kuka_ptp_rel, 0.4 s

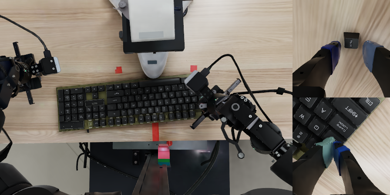R joints 6 45 -48 99 33 0 -46, 198 -134 39, 20 17 -96, 70 -71 2, 0. L joints -45 -50 77 45 -3 -39 5, 280 346 16, 13 3 -99, -97 -22 -13, 26. Camera 147 -7 853, 7 4 -100, -1 -100 -4

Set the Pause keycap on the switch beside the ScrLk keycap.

L: PTP_REL {A1 -0.34, A2 0.16, A3 0.08, A4 -0.42, A5 0.08, A6 -0.63, A7 -0.40}
L: GRIP(11.4)
